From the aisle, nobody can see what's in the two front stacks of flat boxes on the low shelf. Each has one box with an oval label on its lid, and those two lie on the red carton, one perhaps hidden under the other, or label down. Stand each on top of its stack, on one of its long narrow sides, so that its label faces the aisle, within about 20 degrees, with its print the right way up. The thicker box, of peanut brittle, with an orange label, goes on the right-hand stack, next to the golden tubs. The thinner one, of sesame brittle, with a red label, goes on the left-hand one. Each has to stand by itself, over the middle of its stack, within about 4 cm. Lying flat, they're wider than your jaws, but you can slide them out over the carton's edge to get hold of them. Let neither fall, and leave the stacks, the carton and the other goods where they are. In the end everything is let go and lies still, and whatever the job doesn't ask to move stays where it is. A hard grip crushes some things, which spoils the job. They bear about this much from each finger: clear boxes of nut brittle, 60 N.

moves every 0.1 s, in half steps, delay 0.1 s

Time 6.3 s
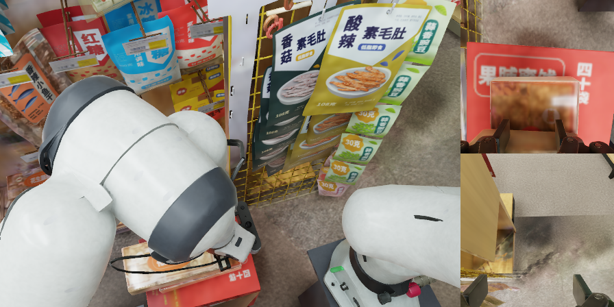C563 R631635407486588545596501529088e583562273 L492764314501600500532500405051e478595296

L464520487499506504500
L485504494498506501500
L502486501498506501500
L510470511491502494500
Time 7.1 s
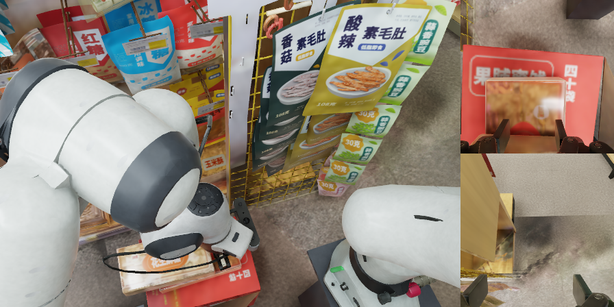C563 R631635407486588545596501529088e583562273 L494759313508599494533491406051e465590302

L502480540484492475500
L511488528478490472500
L518490525479488470500
L525494525473484462500
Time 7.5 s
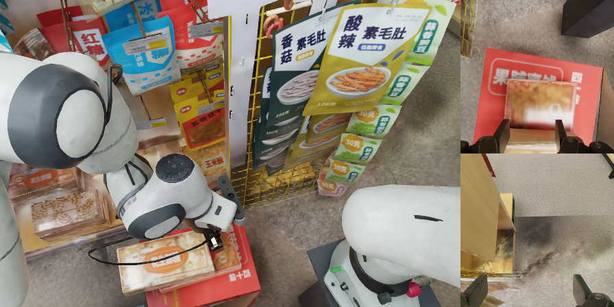C563 R631635407486588545596501529088e583562273 L491752319520597487539480410051e438589311

L528496528475484462500
L524496535471476453507
L529500532476478457507
L529494541470470447507
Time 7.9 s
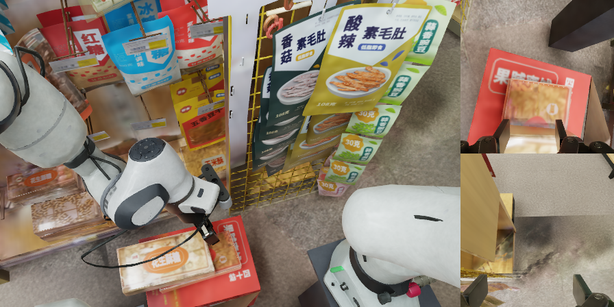C563 R631635407486588545596501529088e583562273 L489750322533592478543465417054e411595314

L516490541465462437500
L502482548460452430500
L477482550459444421507
L458480549460438417507
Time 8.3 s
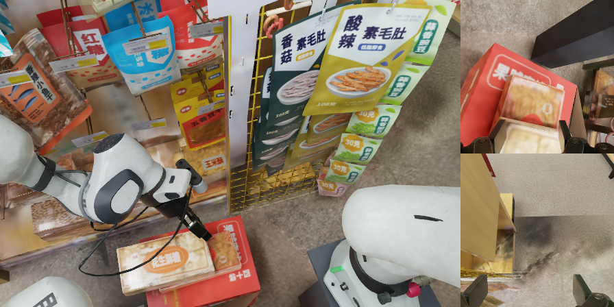C563 R631635407486588545596501529088e583562273 L483750323554579470547443433058e382610307

L431484542462438416511
L409488538464440416505
L387500529467452421509
L372512523469462428505
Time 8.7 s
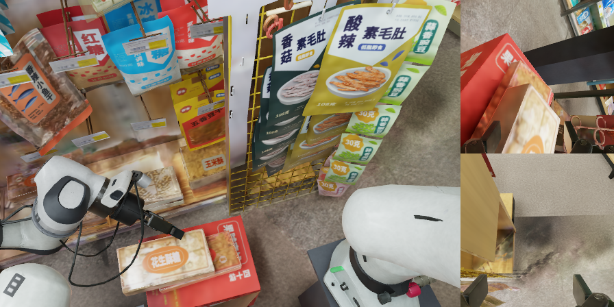C563 R631635407486588545596501529088e583562273 L466750321583549473539415463069e354632280

L367528517465482437506
L366540515461498442500e516606533
L389550514457520452500e544610617
L411560516455534459500
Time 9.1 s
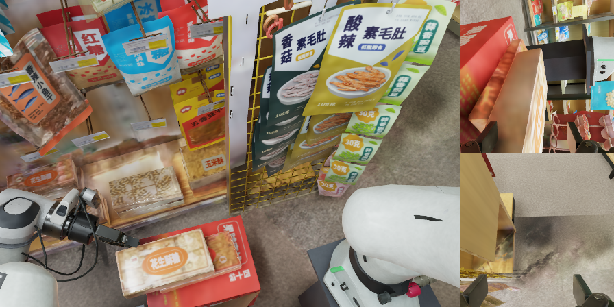C563 R631635407486588545596501529088e583562273 L440754314594518472516402489075e350645266

L463558521461540469500
L506554524465536474500e600620662
L534542527476518479500e579596609
L537530524486502484500
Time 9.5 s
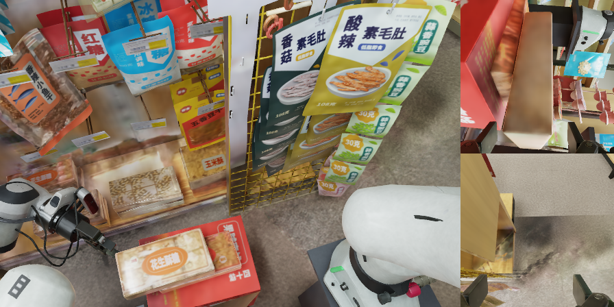C563 R631635407486588545596501529088e583562273 L429760312586501449506401509075e358655286

L529516524496490484500
L519504523500484484500
L515498522500480484500
L519498523502482484500
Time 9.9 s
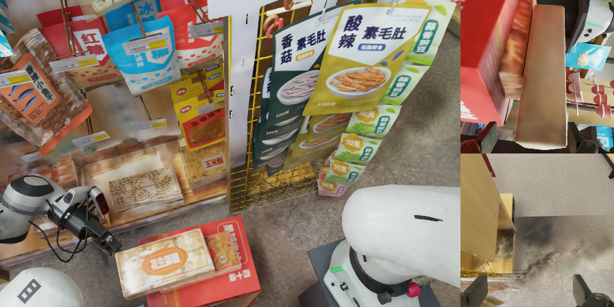C563 R631635407486588545596501529088e583562273 L430763312583498444506401514075e364660294

L522502518502486486500
L521504514503490488500
L516504510504496493500
L510500509
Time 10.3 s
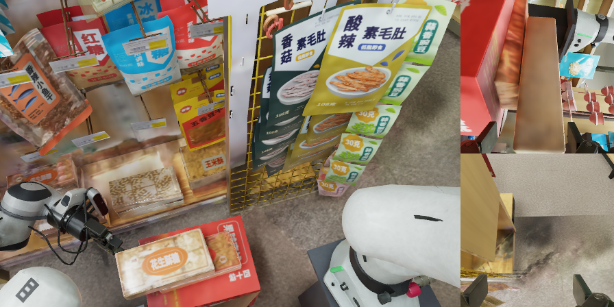C563 R631635407486588545596501529088e583562273 L432763314586493450500401514075e363663291

L500496506
L495494503
L492496498
L493498494
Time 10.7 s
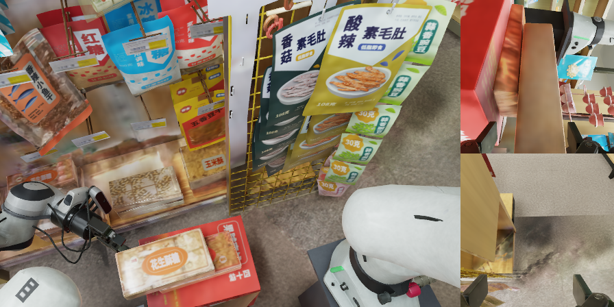C563 R631635407486588545596501529088e583562273 L433763315587492451498401513075e364665291

L496498493
L496498493
L496498493
L496498493
L496498493
L498498491
L498500491
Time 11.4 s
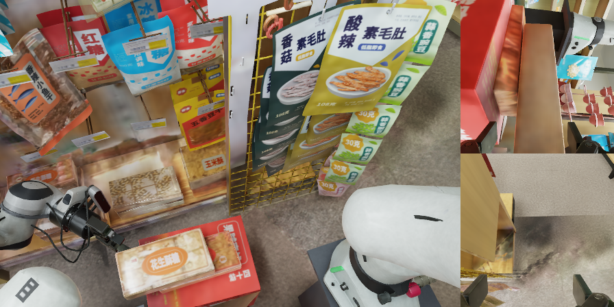C563 R631635407486588545596501529088e583562273 L433763316587492451498401513075e364665291

L501500490
L502500492
L503500495
L503500497
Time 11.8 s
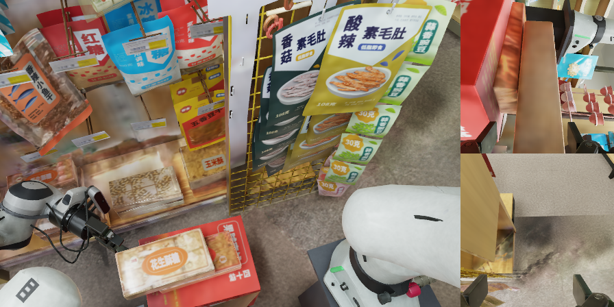C563 R631635407486588545596501529088e583562273 L433762315586492450499401513075e364664292

hold
hold
L500504500
L499504502
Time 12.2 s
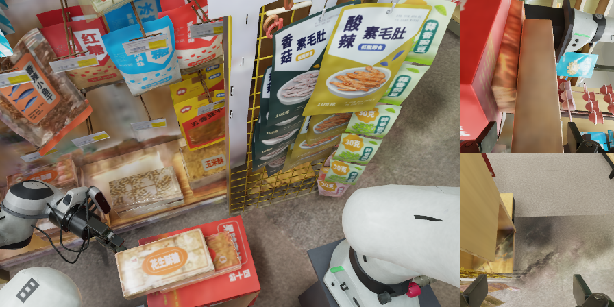C563 R631635407486588545596501529088e583562273 L433762314586492449499401513075e364664292

L501504502
L501504502
L501504502
hold
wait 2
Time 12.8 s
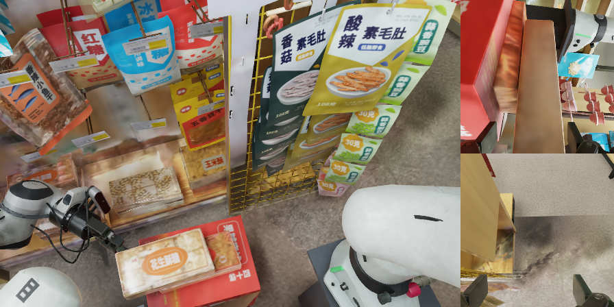C563 R631635407486588545596501529088e583562273 L433763315586493450499401513075e364663292

hold
L524496488500496500500
L546492475500492500500
L565486463498490499500e485460496
L573478457499488498500e484452498
L551474470499488498460
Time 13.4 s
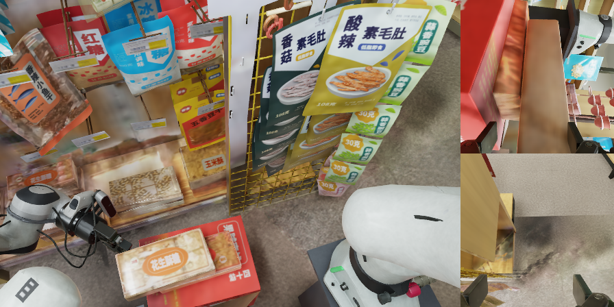C563 R631635407486588545596501529088e583562273 L439764311587494451500401512075e363662291

L529476485498492499460
L510478501498494499460
L503484511498494499460
L503488513498494499460
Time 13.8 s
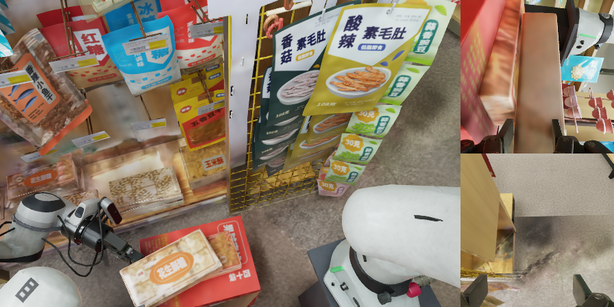C563 R631635407486588545596501529088e583562273 L444762307588494452499401512039e361658291

L505488512497494497465
L504488509497494497476
L502492507499496498492
L501494504
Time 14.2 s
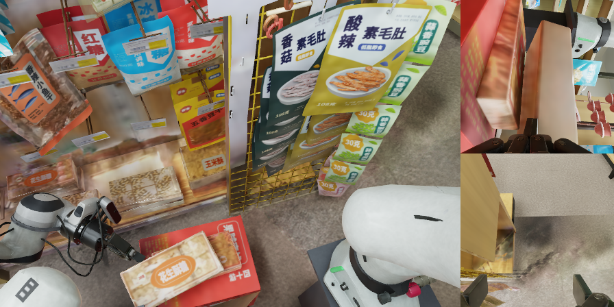C563 R631635407486588545596501529088e583562273 L444761308589493455499401513000e361658291

hold
hold
hold
hold
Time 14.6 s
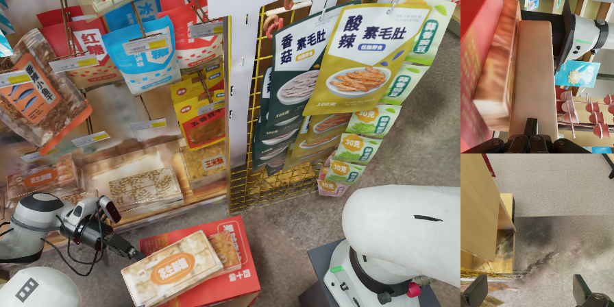C563 R631635407486588545596501529088e583562273 L444760308589493455498401513000e361657291

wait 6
L495502497499496502514
L489500493499492502506
L484500490501488502511
L484498490501484502500e485472486
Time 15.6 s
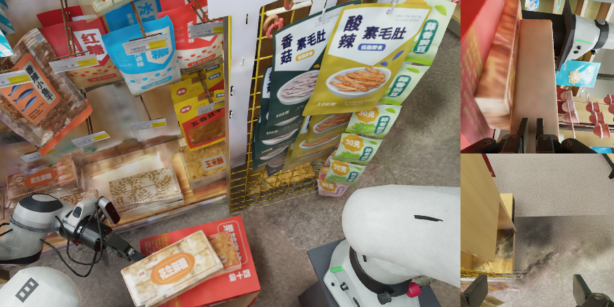C563 R631635407486588545596501529088e583562273 L444761308589493455498401513012e361657291

L484496490501482502510e482466481
L485494488503482505507
L485494488503482505512
L488492491503482505506
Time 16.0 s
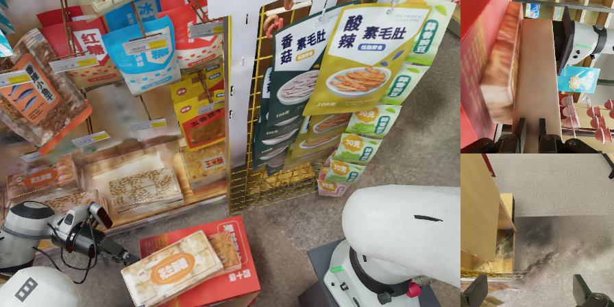C563 R631635407486588545596501529088e583562273 L441761306592494462498401512017e359654289

L488492491501480504511e479470470
L488494491501480504506e480472472
L488494489503482505512
L488494489503484505507
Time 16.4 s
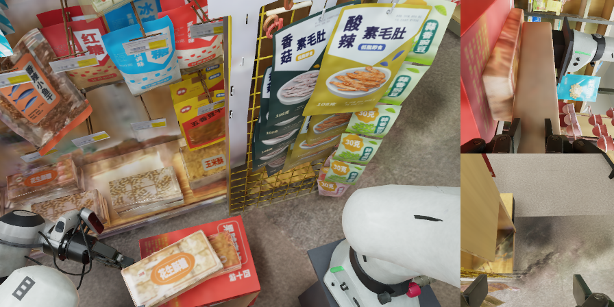C563 R631635407486588545596501529088e583562273 L438761304595495469499401512028e357651286

L493494494501488502540
L499494498501490502540
L502498501502494501540
L505498503502494501536
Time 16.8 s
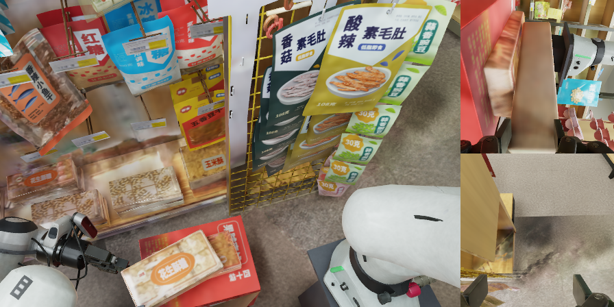C563 R631635407486588545596501529088e583562273 L436760303596497474500401511048e355648284

L505500505502496501524
L505500505502496501511
L503500505
L503498505
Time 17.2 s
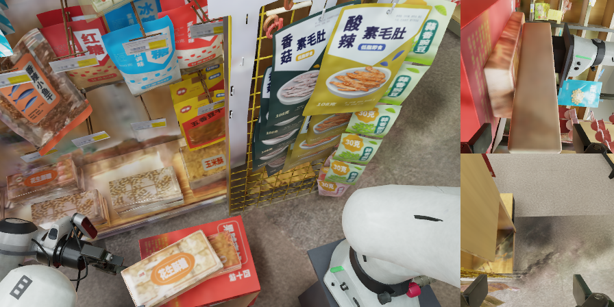C563 R631635407486588545596501529088e583562273 L437760302597497475500401510084e355648283

L501496504
L501496504
L501498504
hold
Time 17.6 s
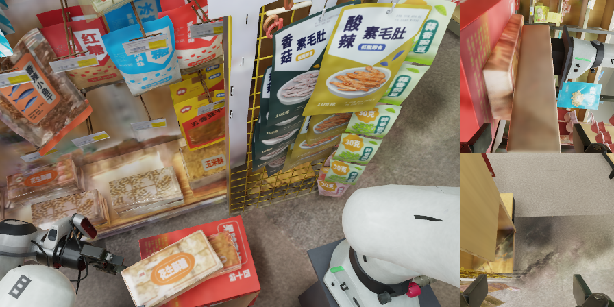C563 R631635407486588545596501529088e583562273 L437760303597497476499400510084e355648282

hold
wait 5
L514502493
L530502489
L545500487498500501500
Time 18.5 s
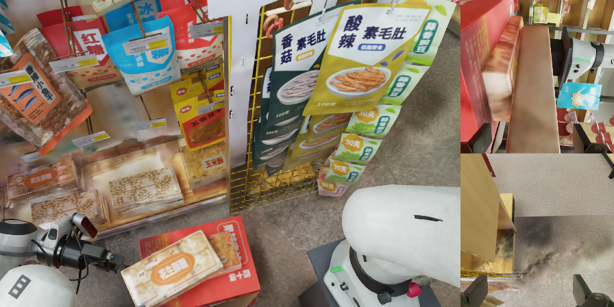C563 R631635407486588545596501529088e583562273 L437760303597497477499400509084e355648282

L553498485
L555498485
L553496487
L537498493
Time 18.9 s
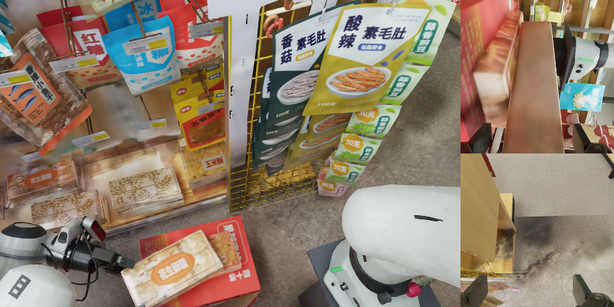C563 R631635407486588545596501529088e583562273 L445760301597498476500400510084e355648282

L521498499e507498514
L509500504500498500460e507498514
L503502505500498500460
L501502502500498500460
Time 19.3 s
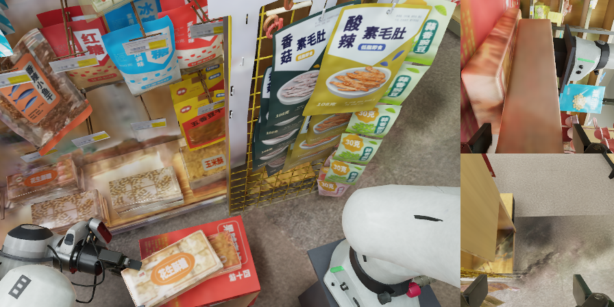C563 R631635407486588545596501529088e583562273 L448759300597497477500401510076e355648282

L499502502500500500460
L500500500501500498460
L498500499501500498460
L498500499501500498460
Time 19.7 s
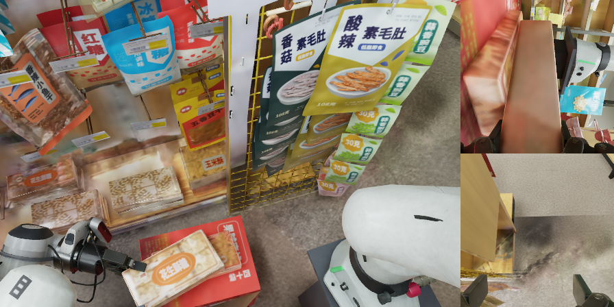C563 R631635407486588545596501529088e583562273 L448760300597498478500401511057e355647283

hold
hold
hold
hold
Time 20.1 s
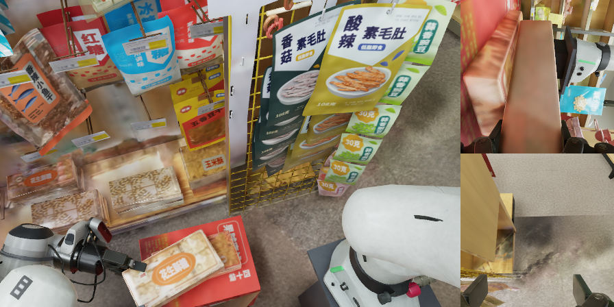C563 R631635407486588545596501529088e583562273 L448760300597498478500401510057e355647284

hold
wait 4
L497478503502500499490
L497456505504500499490
L472434528523500500490
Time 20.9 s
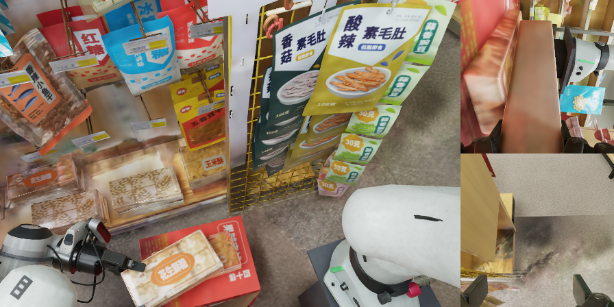C563 R631635407486588545596501529088e583562273 L448759300597497478499400510057e355646283

L449414553541498500490
L416418577561494505490
L392430588572490510490
L380460587574490517490
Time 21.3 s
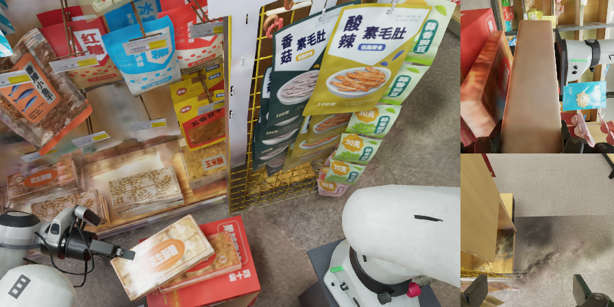C563 R631635407486588545596501529088e583562273 L440752310598502479499401488057e354639282

L379488584575490522490
L386524588573490527490
L392554598572490531490
L405576603570492535490e490520475
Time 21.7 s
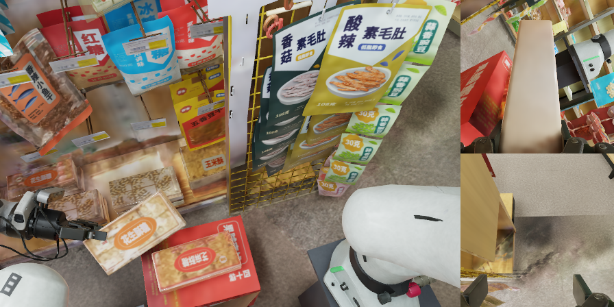C563 R631635407486588545596501529088e583562273 L424749322598516487508411456057e352630275

L414586610567494538490e491536485
L431598614564498539490
L447604618562500539490
L467600611555500535490
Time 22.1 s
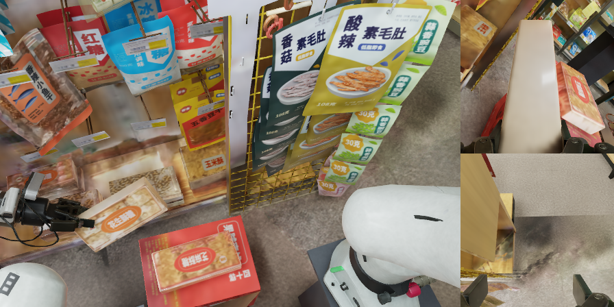C563 R631635407486588545596501529088e583562273 L408761337592540500526438426057e352632274

L481592605548500531490
L491564574532498521490
L493538550520498511490
L490518530511496507490
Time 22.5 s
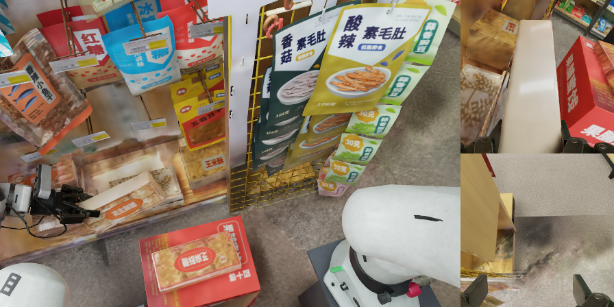C563 R631635407486588545596501529088e583562273 L406773349586551507532459414057e352638276

L486508523507496504490
L484504521505496503490
L486504521505496503490
L491502518504494501490
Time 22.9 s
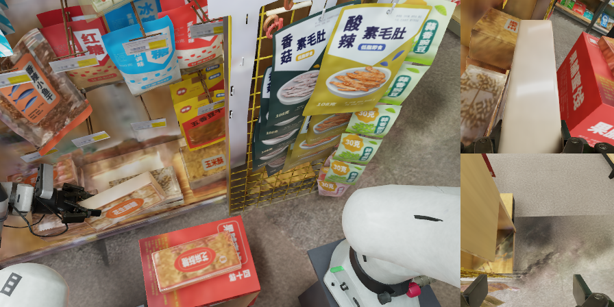C563 R631635407486588545596501529088e583562273 L406774350585552508532462413057e352640277

L496502514502494501490
L500502506499494498490
L503502503
hold
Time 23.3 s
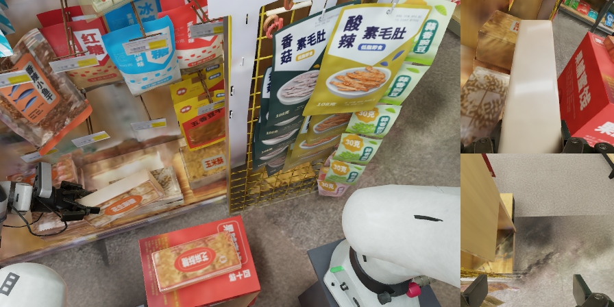C563 R631635407486588545596501529088e583562273 L404774352584553510533464413057e351641275

hold
hold
hold
hold
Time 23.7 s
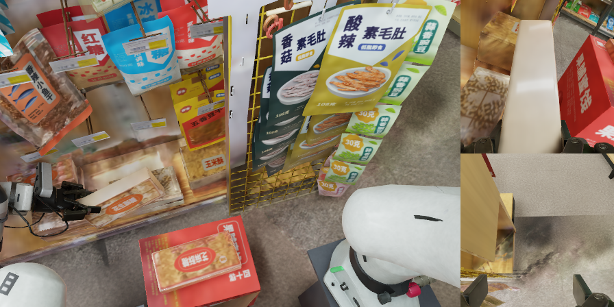C563 R631635407486588545596501529088e583562273 L405774353585552511534463414057e351642274

L499500496
L499500496
L499500496
L499500496
L509522521512506511490
L521542545524508521490
L540560578535514532490
L560570602542518536490
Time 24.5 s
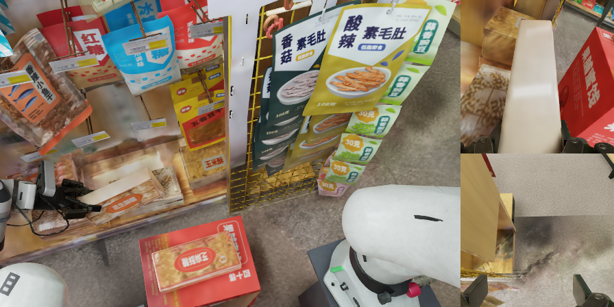C563 R631635407486588545596501529088e583562273 L405778356581558512535470411057e352643277

L558562602539516531490
L544552592537512526490
L514540572530508518490
L492530554526504513490e515530522
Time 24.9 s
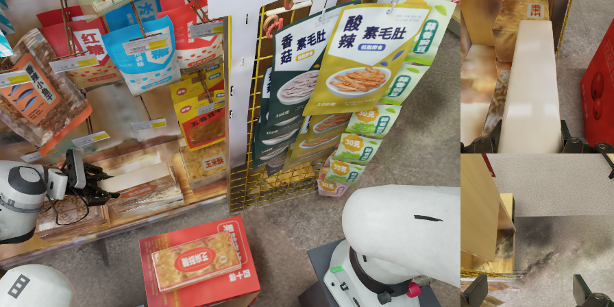C563 R631635407486588545596501529088e583562273 L414786370571568517532491406057e357648286

L482522537519502507490e509522513
L482518528514500504490
L489518520508498500490
L496522515506498500490
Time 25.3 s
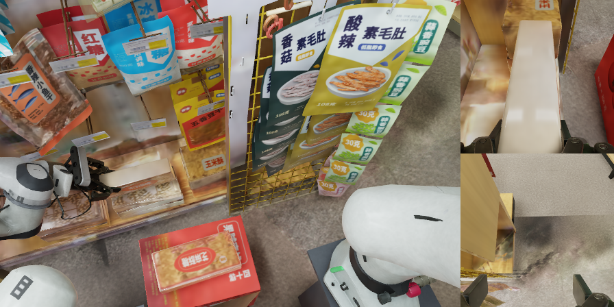C563 R631635407486588545596501529088e583562273 L412789376568570521530499405057e358651289

L501526511
L502528507
L503524505e511514515
L501520502e509508513
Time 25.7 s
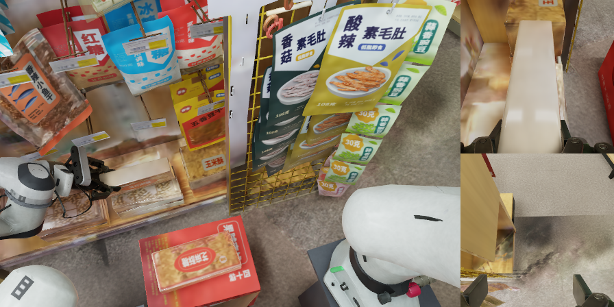C563 R631635407486588545596501529088e583562273 L411790377568570522530500405057e359653289

L499514502504500499531
L499510502504500499531
L498508501504500499531
L498508499502500501524
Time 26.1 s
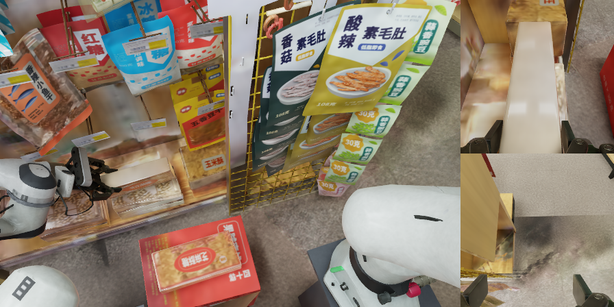C563 R631635407486588545596501529088e583562273 L412792377568569522531500405063e360654290

L499510498500500500512
L499508496
L499506498
hold
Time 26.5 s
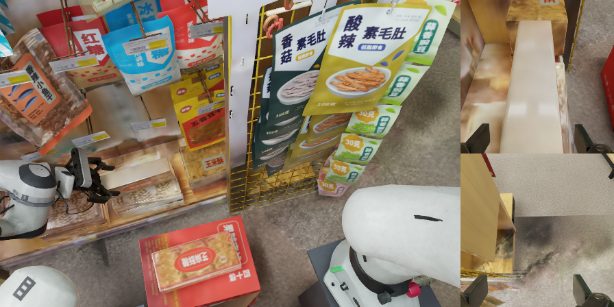C563 R631635407486588545596501529088e583562273 L412793377569569523531501405087e360654291

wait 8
L519480505504500491500
L536462511507500481500
L552444516509500473500
L558432521512498470500
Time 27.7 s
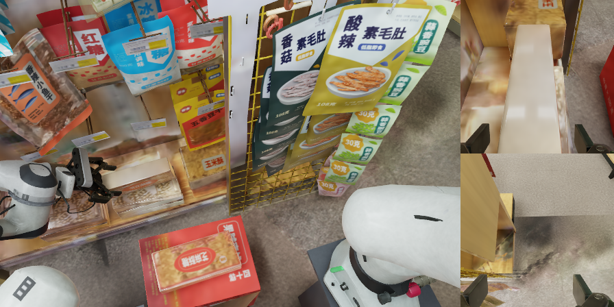C563 R631635407486588545596501529088e583562273 L414791378571567523530501405087e360654291

L555442504510498478500e485494478
L552452484505498487500e486480482
L570458444501498498500
L586454415496500507500
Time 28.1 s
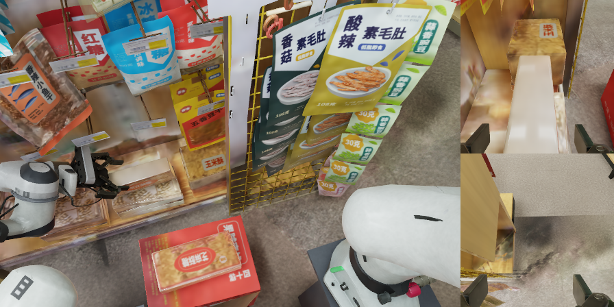C563 R631635407486588545596501529088e583562273 L422786379577558526531501405087e360655289

L606442387492500514500
L616430363489502518500
L617420351480504522500
L613416343473504526500
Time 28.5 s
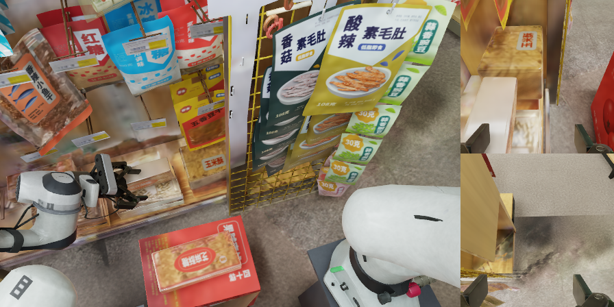C563 R631635407486588545596501529088e583562273 L438783368574562526532501405087e359651290

L610412347460508535500
L607410352454510544500
L604402362446516556500
L594398376444520564500
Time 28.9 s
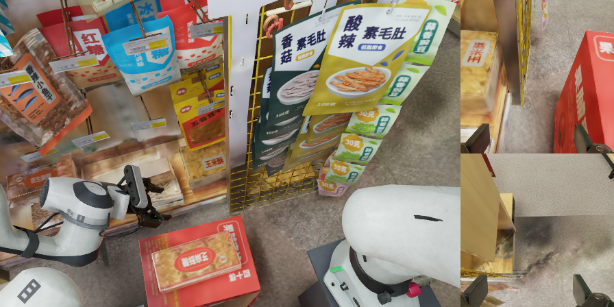C563 R631635407486588545596501529088e583562273 L459775349567573513531488406087e368637300

L558410414461518554500
L538412433469518556500
L515424452478512544500
L508432444474510543500
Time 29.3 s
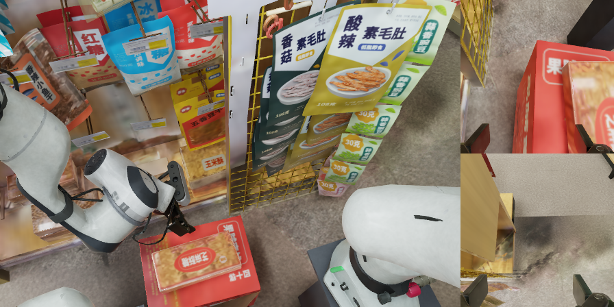C563 R631635407486588545596501529088e583562273 L475765336547587490526475407087e403610319

L506436452478508538500
L517432449481508543500
L524428457488508540500
L539422452490510547500
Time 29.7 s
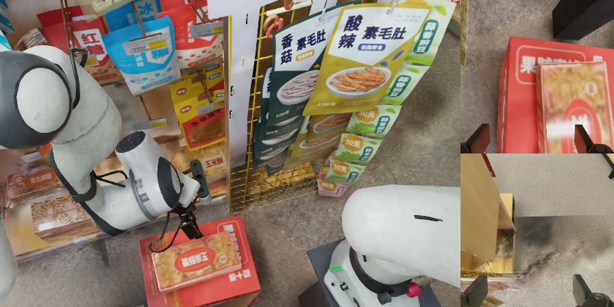C563 R631635407486588545596501529088e583562273 L480759330530592477525469408087e432593315

L536424458493508542500
L545424454516506543500
L548430457533502540500
L533442459533500531500
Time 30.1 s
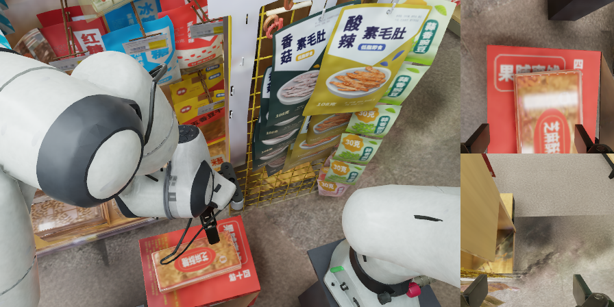C563 R631635407486588545596501529088e583562273 L488752325512596474527471408087e454584303

L527458468539498518500
L521472483541496509500
L499480496532496504500
L486484496520496503500
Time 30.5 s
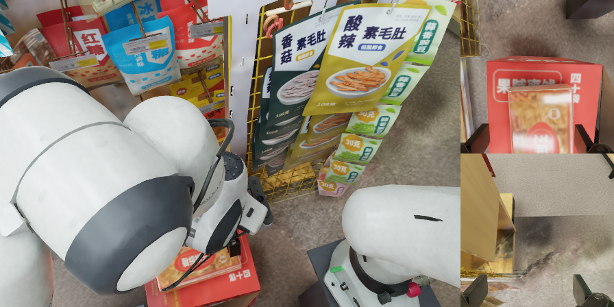C563 R631635407486588545596501529088e583562273 L499748320500600494529494404087e469580287

L482486499510498501500
L480486505506498500500
L481486503
L481486501
